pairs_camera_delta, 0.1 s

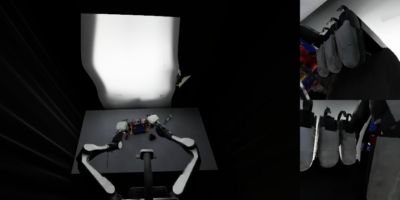R -25 236 1274, -72 43 54, 21 88 -42, 0, tips 32 86 71, 32 61 75, 25 75 10, 40 75 -2, 55 74 -17. L -182 260 1254, 83 2 56, -21 -91 35, 0, tips 35 -85 65, 34 -58 66, 16 -73 11, 30 -72 -4, 44 -72 -18. Camera 1192, 3 -62 -79

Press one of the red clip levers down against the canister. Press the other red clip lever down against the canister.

R: position x=-3 y=+2 z=-1 rotation rx=-0.5 ry=-0.8 rz=-0.2 index index_x=+0 index_y=+0 index_z=+0 middle middle_x=+0 middle_y=+0 middle_z=+0 | L: position x=+2 y=+0 z=+0 rotation rx=+0.1 ry=+0.5 rz=+0.1 index index_x=+0 index_y=+0 index_z=+0 ring ring_x=+0 ring_y=+0 ring_z=+0
